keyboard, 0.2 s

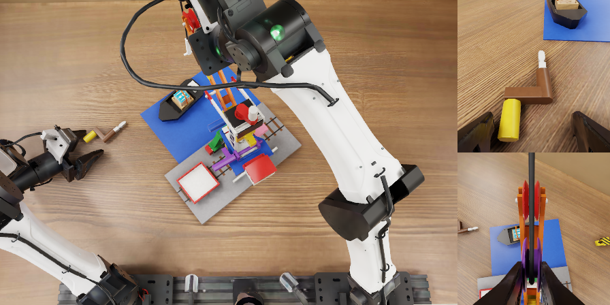R -37 561 379, -31 79 52, 86 0 51, 15. L -348 874 308, 66 41 62, 68 0 -73, 62. Camera 890, -1 95 31, 100 1 0

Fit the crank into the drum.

R> x15 L> d3 f3 w4
